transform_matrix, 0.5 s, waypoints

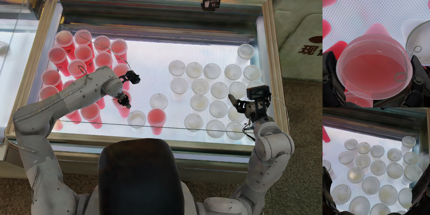R 458 -348 450, 94 24 -25, 25 -97 2, 126. L 506 156 192, 12 -11 -99, -71 -71 0, 101. Camera -5 -48 1331, 39 1 -92, 6 -100 1
right matrix: 0.242 0.253 0.937 0.458 0.084 -0.967 0.239 -0.348 0.967 0.021 -0.255 0.450; gripper: 0.126
left matrix: 0.696 -0.709 0.118 0.506 -0.700 -0.705 -0.114 0.156 0.164 -0.003 -0.986 0.192; gripper: 0.101

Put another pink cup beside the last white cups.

left matrix: 0.698 -0.703 0.137 0.529 -0.693 -0.711 -0.122 0.083 0.183 -0.010 -0.983 0.176; gripper: 0.077
